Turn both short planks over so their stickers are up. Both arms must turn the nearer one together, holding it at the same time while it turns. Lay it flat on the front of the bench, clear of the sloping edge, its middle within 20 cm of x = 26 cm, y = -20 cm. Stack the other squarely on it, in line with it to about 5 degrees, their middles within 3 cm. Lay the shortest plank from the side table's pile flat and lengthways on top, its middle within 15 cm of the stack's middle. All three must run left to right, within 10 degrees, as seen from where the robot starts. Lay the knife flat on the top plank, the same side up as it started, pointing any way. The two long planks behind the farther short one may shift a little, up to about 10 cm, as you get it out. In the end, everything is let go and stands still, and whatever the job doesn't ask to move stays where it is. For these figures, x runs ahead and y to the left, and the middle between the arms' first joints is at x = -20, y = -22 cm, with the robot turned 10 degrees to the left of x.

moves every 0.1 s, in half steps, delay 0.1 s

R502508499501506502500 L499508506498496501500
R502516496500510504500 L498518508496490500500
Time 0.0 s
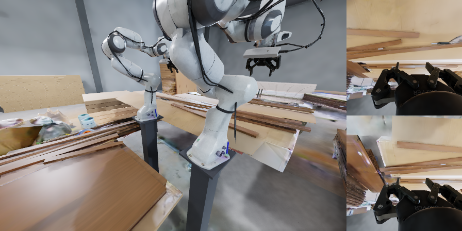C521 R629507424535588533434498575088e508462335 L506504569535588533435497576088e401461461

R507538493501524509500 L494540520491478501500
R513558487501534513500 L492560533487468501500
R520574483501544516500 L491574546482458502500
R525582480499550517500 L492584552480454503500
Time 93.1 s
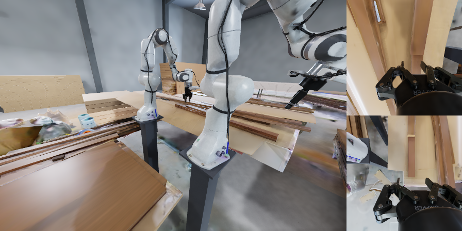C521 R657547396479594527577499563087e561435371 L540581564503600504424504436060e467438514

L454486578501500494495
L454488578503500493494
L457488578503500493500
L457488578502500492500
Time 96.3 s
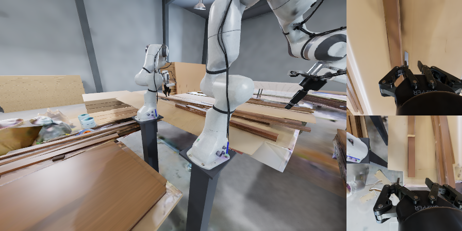C521 R657547396479594527577499563087e561435371 L479583655509599509427513433041e461454551

L486522558
L493520549
L497518544
L496516543
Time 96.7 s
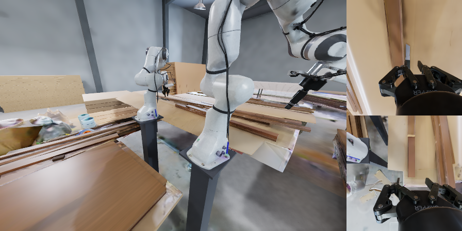C521 R657547396479594527577499563087e561435371 L475585662509599509427513433041e460458556

L495516541
L494516539
L497516533
L497516533
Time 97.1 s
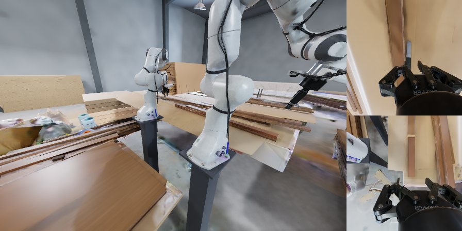C521 R657547396479594527577499563087e561435371 L474585664509599509427513433041e460459558

L497516533
L498514532
L501514528
L503514524
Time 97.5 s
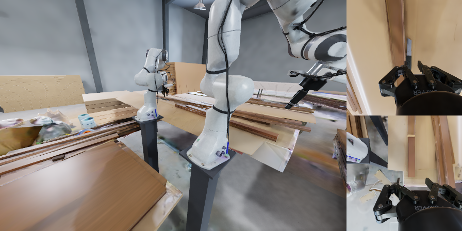C521 R657547396479594527577499563087e561435371 L472586667509599509427513433041e460461560

L505512520
L506512517
L503510517
L503508512
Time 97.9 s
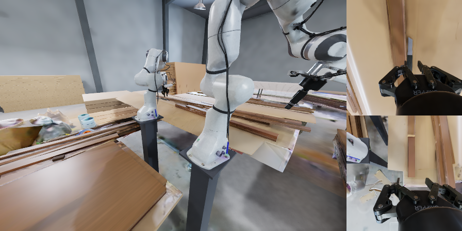C521 R657547396479594527577499563087e561435371 L473587668511599508426514434041e460462561

L502504508
hold
L503498498
L500496496
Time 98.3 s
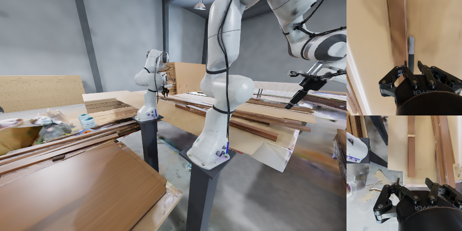C521 R657547396479594527577499563087e561435371 L473588670510599508426513434041e460464562

L500496496
L497496495
L497496495
L500496496
L500496496
L500496496
L501496494
L494500494499500503500
L487502494496500505500
L473506491490498511500
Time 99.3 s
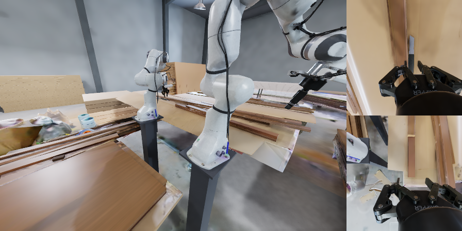C521 R657547396479594527577499563087e561435371 L473588669510599508426513434041e461464562

L463510493487500517500
L461514498488500519500
L465522505491500520500
L475534513494498518500
